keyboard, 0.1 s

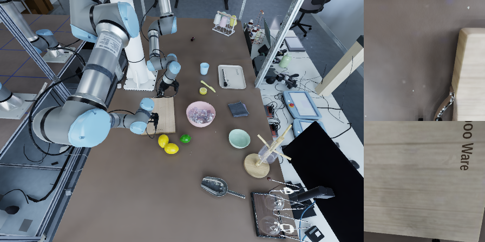R -299 977 634, -36 93 11, 4 13 -99, 0. L -188 986 946, -47 88 -3, 7 0 -100, 20. Camera 1002, 0 82 58, 100 0 0

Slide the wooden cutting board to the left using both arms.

L> x20
